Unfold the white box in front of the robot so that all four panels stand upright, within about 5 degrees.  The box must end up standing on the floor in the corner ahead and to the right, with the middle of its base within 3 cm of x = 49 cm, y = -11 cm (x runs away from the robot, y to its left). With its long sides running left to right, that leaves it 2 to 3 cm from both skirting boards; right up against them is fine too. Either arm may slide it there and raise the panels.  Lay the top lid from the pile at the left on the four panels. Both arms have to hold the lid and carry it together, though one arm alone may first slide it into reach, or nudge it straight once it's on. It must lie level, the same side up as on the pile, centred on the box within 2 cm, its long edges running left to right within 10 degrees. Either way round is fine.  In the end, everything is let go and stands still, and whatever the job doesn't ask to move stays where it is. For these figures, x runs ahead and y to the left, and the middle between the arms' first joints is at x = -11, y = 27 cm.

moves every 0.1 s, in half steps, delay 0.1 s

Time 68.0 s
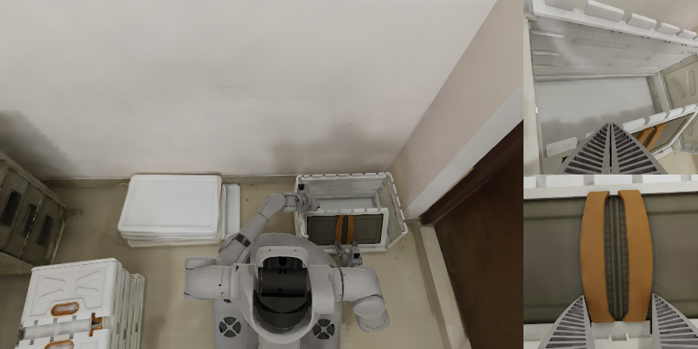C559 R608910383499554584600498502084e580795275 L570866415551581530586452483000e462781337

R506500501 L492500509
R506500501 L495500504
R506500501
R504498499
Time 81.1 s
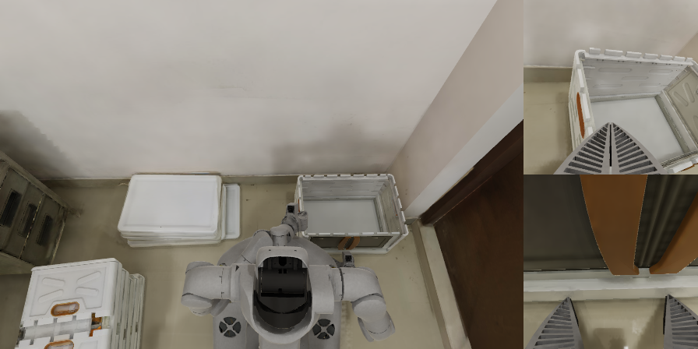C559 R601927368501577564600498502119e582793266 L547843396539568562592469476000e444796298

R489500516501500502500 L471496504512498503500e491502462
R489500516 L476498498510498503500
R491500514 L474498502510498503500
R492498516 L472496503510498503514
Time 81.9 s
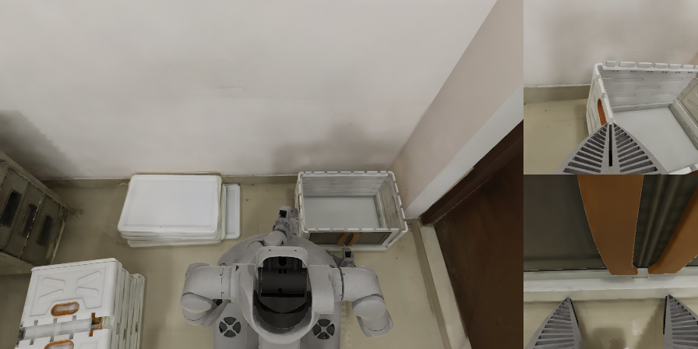C559 R602927373501577564600498501119e582794270 L535841399533560572594477475000e437795289

R490500517 L468498504510496503505
R490500513 L481498502506498501505
R490500513500500500500 L480500500501498502515
R488500514 L474498502502498503515e494498482
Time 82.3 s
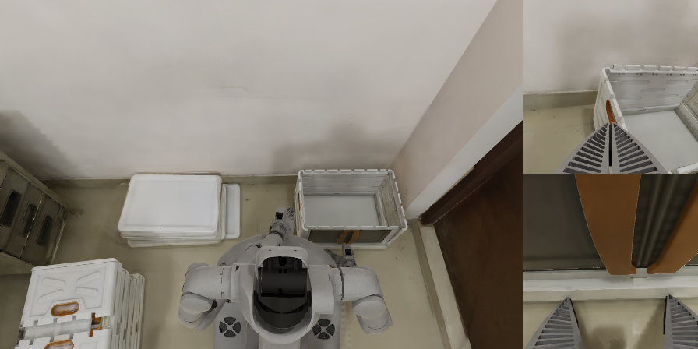C559 R602927376501577564600498500119e582794273 L530840400531557576595480476003e433794286

R489498516 L470502500502496503508e493496478
R490498517 L472504496
R492498516 L470500500502496503500
R492498516 L470498500
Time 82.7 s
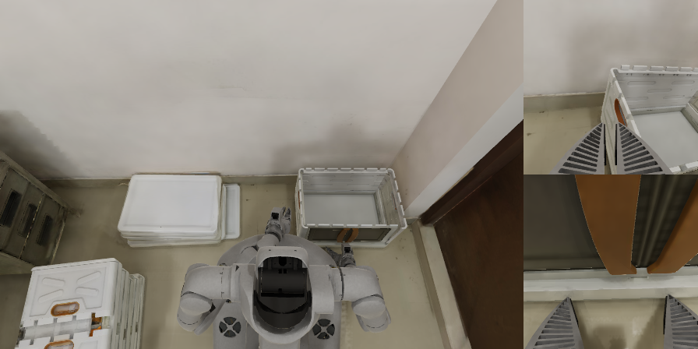C559 R602927379502577564600498499119e581795274 L524839400528556578596483478013e431793283

R492500516 L468498501502496503500
R491500512 L478500501
R491500512 L478500501500498503515
R490500513 L471500502500496503515
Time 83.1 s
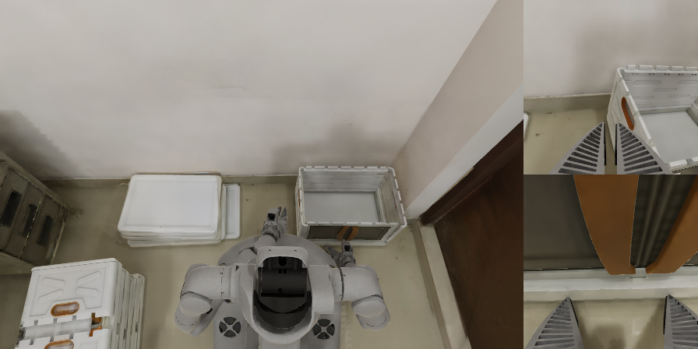C559 R602927381502577564600498499119e581795277 L519839401526556579597485480020e429792282

R489498516 L469502498500496503508
R489498516501498502500 L469504498498496504500
R488500514 L469502498500496503500e500498483
R489500516 L470502497500496503500e498496481
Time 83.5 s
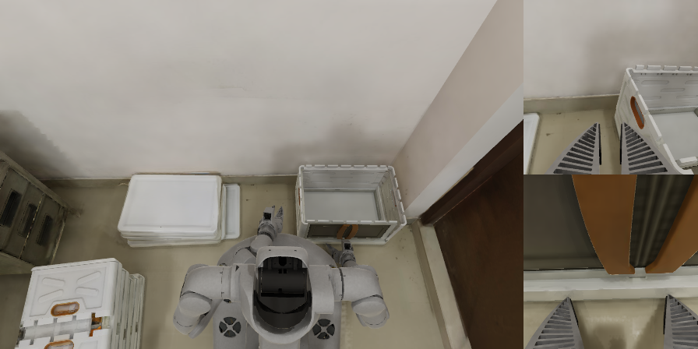C559 R602927383502577564600498499119e581796278 L513838401522556580597487482027e427792280

R490498517 L474504495498498504500
R489496516500498500500 L474502499
R490496513 L473502498500496503515
R490498513 L473502498500496503515
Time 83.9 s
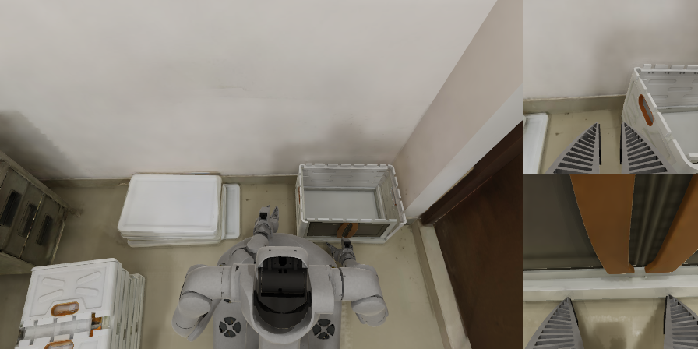C559 R602927385502577564600498498120e581796280 L508838401520556580598489484030e426791278

R491498512 L468502501500496503508
R491498512 L467502500500496503500
R490498510 L470502497500496503500e500496483
R490498510 L470500497500496503500e502498483
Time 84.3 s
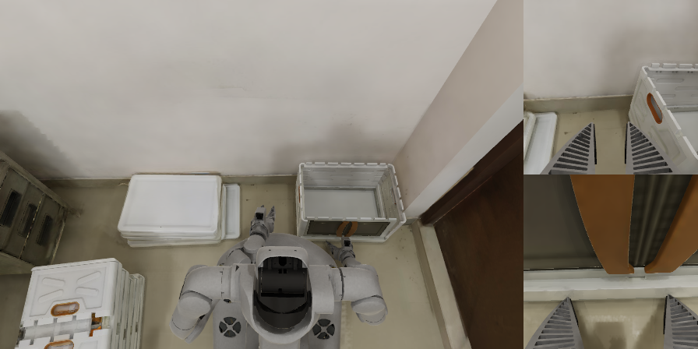C559 R603927387503577564600498498120e580796282 L501838402516556581599491487041e424789276

R490498510 L473502498498496504500
R490500510 L476502498
R489496498 L473502500500498503515
R487492490 L473504498500498503515
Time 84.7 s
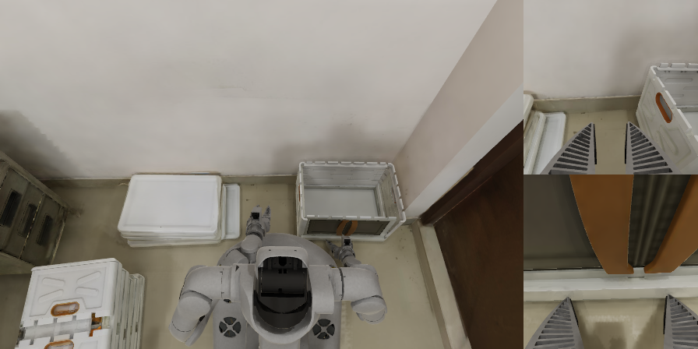C559 R603927388503577564600498498120e580796282 L496838402513557581599493489044e423789274

R491490482 L473502498500496503508
R498492477 L472500499
R502492476 L470500500500496503500
R502494476 L472500499500496503500e500496487
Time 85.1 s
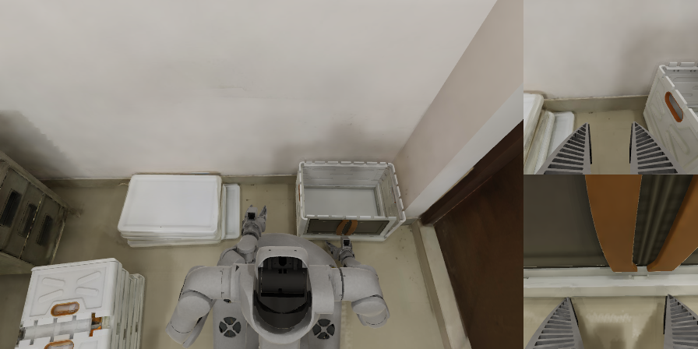C559 R601924386502577564600498499120e582795277 L490838402510557582600495492054e421787272

R500494477 L472500499500496503500
R499494478 L478504497
R500494480 L478504497500498503515
R500494480 L479502498500498503515
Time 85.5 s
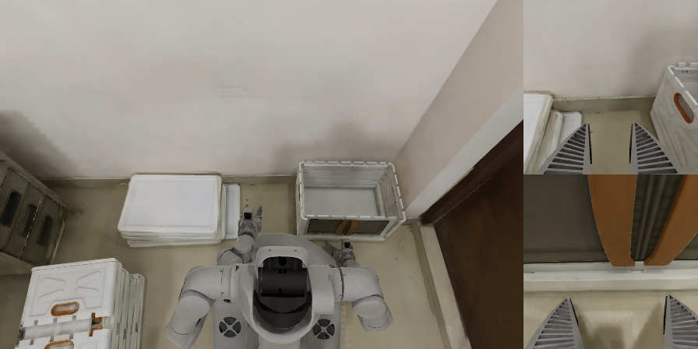C559 R601923383502577564600498499120e583794274 L485838402507557582600496494058e421787270

R500496483 L478500501500496503508
R500496483 L480500500
R501496484 L482502499
R499496486 L486502498498498501500
